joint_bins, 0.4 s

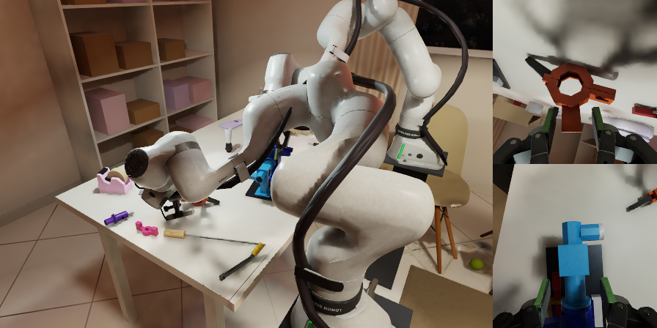R joints 4 38 53 -112 -19 150 -39, 375 92 148, -9 39 -92, 97 22 0, 57. L joints -79 78 79 -135 -126 76 -76, 537 309 71, 22 -71 -67, 78 54 -32, 42. Camera -104 936 642, 49 -73 -48, -83 -55 -1

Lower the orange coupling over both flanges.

128 128 128 128 128 128 128 168 130 128 133 125 133 122 130 125
